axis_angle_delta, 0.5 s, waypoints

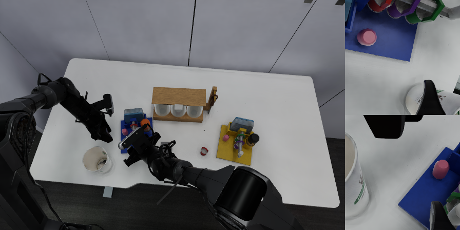R 307 183 122, 47 59 -66, 77 -64 -2, 34. L 315 269 154, -24 -43 -87, -81 -40 42, 39. Camera 83 24 858, 42 4 -91, 9 -100 0

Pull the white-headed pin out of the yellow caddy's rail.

right position: 2.2 -4.6 5.1; rotation: 0.05 0.66 -0.75 4.5; gripper: 3.4
left position: 0.0 0.0 0.0; rotation: -0.53 -0.41 0.74 0.1; gripper: 3.9
